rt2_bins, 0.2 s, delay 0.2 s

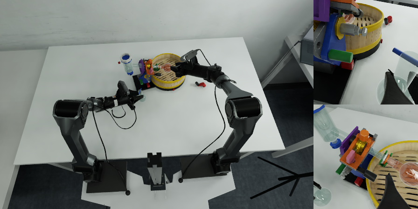R 454 -123 186, 58 68 -45, 67 -71 -21, 35. L 353 68 90, 38 -87 -32, -91 -41 4, 20. Camera -144 -4 924, 46 -1 -89, -6 -100 -1

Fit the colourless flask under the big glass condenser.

0 128 128 128 128 128 128 165 137 149 130 124 129 138 239
